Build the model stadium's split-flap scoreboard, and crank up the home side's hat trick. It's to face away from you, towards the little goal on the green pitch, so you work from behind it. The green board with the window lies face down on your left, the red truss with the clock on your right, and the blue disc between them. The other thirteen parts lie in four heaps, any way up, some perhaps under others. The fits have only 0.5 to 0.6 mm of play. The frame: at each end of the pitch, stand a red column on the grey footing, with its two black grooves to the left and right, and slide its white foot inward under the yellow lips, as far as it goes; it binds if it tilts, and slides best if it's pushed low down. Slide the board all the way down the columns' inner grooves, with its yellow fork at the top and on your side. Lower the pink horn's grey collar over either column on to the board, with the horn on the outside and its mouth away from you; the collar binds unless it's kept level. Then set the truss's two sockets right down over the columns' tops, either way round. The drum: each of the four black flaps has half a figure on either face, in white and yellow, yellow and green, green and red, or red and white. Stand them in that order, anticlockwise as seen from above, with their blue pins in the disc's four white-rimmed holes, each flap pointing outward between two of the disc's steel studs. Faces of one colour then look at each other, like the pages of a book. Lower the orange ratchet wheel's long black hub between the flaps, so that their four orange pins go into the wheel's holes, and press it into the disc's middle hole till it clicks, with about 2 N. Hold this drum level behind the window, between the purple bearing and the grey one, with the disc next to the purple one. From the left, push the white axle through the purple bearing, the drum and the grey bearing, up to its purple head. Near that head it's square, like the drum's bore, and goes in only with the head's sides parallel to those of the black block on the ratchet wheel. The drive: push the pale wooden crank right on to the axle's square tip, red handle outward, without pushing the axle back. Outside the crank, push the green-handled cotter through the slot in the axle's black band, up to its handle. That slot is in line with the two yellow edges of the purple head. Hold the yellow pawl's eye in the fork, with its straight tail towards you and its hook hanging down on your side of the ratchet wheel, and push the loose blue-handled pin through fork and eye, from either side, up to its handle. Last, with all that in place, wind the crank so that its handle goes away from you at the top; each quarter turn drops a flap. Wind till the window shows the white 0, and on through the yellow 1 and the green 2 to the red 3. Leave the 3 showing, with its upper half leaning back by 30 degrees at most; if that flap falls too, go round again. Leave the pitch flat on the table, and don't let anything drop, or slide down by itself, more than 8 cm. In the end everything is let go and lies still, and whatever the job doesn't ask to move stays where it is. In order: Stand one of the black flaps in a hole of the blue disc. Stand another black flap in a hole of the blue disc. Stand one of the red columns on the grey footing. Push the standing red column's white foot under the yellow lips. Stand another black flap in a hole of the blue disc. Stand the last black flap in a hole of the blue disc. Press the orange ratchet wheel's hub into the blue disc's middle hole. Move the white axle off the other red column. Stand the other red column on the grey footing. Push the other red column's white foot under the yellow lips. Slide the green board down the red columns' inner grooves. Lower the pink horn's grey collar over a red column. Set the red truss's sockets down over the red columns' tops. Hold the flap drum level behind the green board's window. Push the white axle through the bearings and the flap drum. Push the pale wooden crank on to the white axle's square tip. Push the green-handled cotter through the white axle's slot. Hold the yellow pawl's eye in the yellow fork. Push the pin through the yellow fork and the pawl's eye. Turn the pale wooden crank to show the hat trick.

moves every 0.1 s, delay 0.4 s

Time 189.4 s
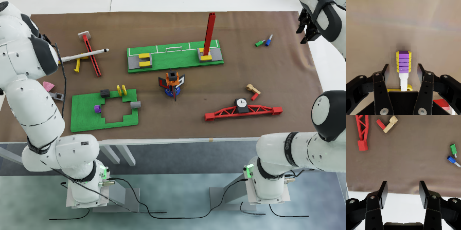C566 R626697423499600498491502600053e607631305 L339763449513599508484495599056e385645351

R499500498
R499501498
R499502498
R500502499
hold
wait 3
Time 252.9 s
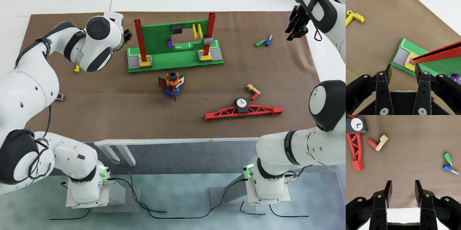C566 R618700429491600499501501600039e607630312 L436713426497584554580470551047e394633285

R512503482497499496500 L425525469493487487500
R512502482497500496500 L427527471494487487500
R512501482497500496500 L429529472494487488500
R510501484498500497500 L431531474494487488500
R506499488 L432533476494486489500
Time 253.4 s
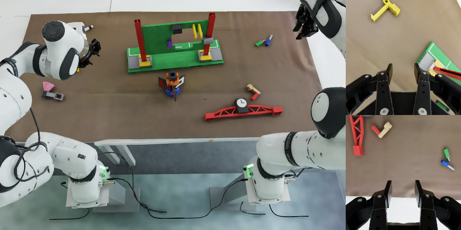C566 R622696427496600501491499600039e607631307 L405725416503591541564467569044e386636276

R503499492 L433537480493486490500
R501499496 L433541483492486491500
L432544486492486492500
R500501502 L430545489491486493500
R500501503 L433541493492487495500
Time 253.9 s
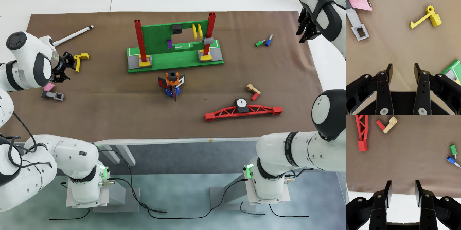C566 R625697423499600498491502600039e607631306 L377739405508595530546470584044e384637275

R500501503 L438538495493488497500
R500501503 L453529500496491498500
R500501503 L466521504498494499500
R500501503 L480511507501497500500
R500501503 L489504509503498500500
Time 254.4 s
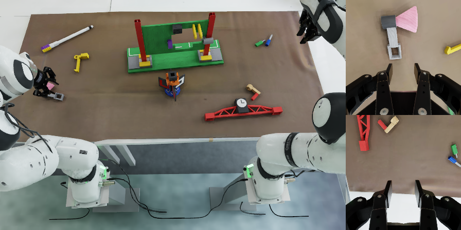C566 R626697422499600498491502600039e607631304 L353756396515597518527479594044e383633288

R500501503 L495499509504499500500
R500500503 L497497508505499499500
R500500503 L498496507506499499500
R500499503 L498496506506499499500
R500499503 L499497505505500499500
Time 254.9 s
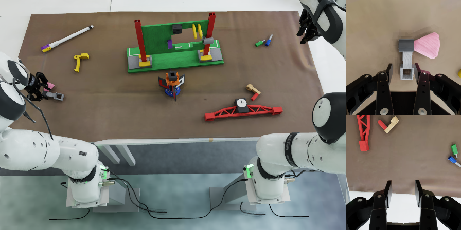C566 R626697422499600498491502600039e607631304 L343764394514598511521486597044e383631302

R500498503 L500498502503500499500
R500498503 L502499500
R500498503 L502499499
R500499502 L502499499
L502499499
